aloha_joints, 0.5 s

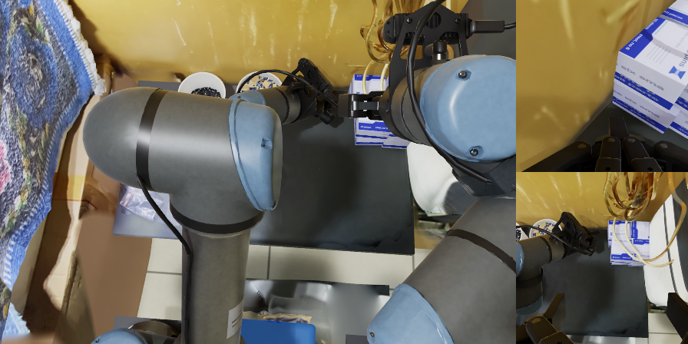R joints -41 -55 -111 -86 70 42, 371 -143 442, 46 0 -89, 4 -100 2, 88. L joints -96 -130 -121 22 57 31, 590 -103 46, 49 -59 -64, -76 -64 0, 0. Camera 69 -3 1028, 32 5 -95, 8 -100 -3
[-1.672, -2.269, -2.117, 0.384, 1.003, 0.544, 0.00, -0.721, -0.954, -1.930, -1.498, 1.222, 0.731, 1.00]

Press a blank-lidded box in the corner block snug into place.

[-1.687, -2.297, -2.103, 0.404, 1.013, 0.529, 0.00, -0.721, -0.954, -1.930, -1.498, 1.222, 0.731, 1.00]
